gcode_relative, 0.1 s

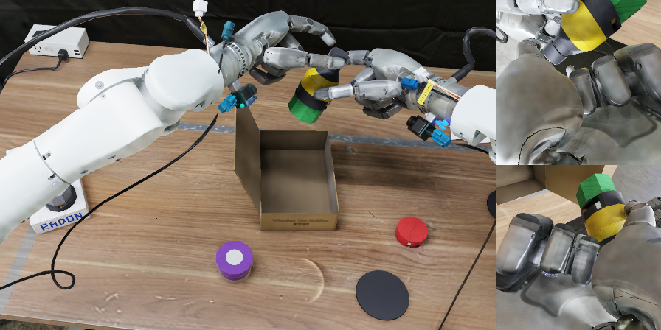R 599 -12 300, -9 89 -45, -95 6 31, 53, tips -47 -135 234, -45 -200 235, -13 -144 130, 6 -146 130, 25 -150 123. L 617 -19 352, 8 -90 -44, 96 18 -21, 53, tips -41 133 237, -41 195 237, -12 143 138, 9 144 134, 28 149 125. Camera 25 52 849, 60 6 -80, 9 -100 0

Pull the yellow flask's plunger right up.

T1 G91 G1 X0.0 Y0.0 Z0.0 A0.0 B0.0 C0.0 S11.0
T2 G91 G1 X-0.1 Y-2.5 Z-1.1 A0.0 B0.0 C0.0 S52.0
